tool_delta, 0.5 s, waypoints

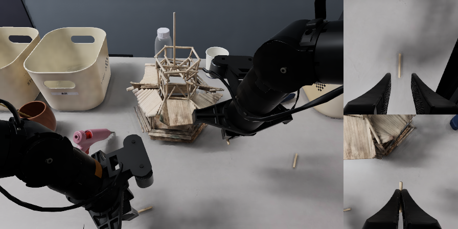R 111 333 286, -11 94 32, 99 8 10, 3. L -75 413 176, 35 93 14, 36 0 -93, 27. Camera 463, 1 71 71, 100 -1 0

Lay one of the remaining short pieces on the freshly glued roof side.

R532437475503506504497 L501500500500500500499
